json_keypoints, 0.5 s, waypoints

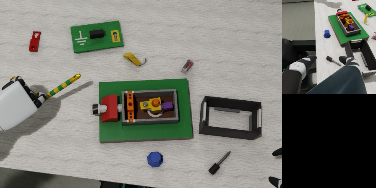R 352 -258 225, 8 79 -61, 99 -11 -1, 44, tips -6 60 201, 1 118 199, -12 80 139, -35 88 135, -57 99 133. L 469 308 98, 58 -5 -82, 50 -77 39, 14, tips -14 91 187, -7 158 172, 5 111 123, 28 117 119, 51 127 115. Camera 196 -3 1006, 33 5 -94, 14 -99 0
{"right": {"points": [342.4, -352.3, 298.7, 320.1, -254.4, 225.5, 384.1, -261.5, 224.8], "thumb": [-5.6, 59.9, 201.4], "index": [0.8, 118.5, 198.6], "middle": [-12.1, 80.1, 138.5], "ring": [-34.9, 88.4, 134.6], "little": [-57.3, 99.3, 133.4]}, "left": {"points": [400.0, 313.6, 195.5, 477.5, 294.9, 104.2, 460.5, 321.5, 90.8], "thumb": [-14.4, 90.8, 186.7], "index": [-6.9, 158.5, 172.2], "middle": [4.9, 111.1, 123.3], "ring": [28.0, 117.3, 118.8], "little": [51.3, 127.2, 115.1]}}

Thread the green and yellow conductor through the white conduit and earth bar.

{"right": {"points": [341.7, -352.2, 298.5, 317.3, -254.0, 225.0, 387.1, -261.9, 224.8], "thumb": [-5.7, 60.7, 201.4], "index": [0.6, 117.3, 198.3]}, "left": {"points": [369.0, 305.0, 183.9, 458.4, 305.5, 103.3, 451.9, 323.8, 98.7], "index": [-6.9, 158.2, 172.2]}}
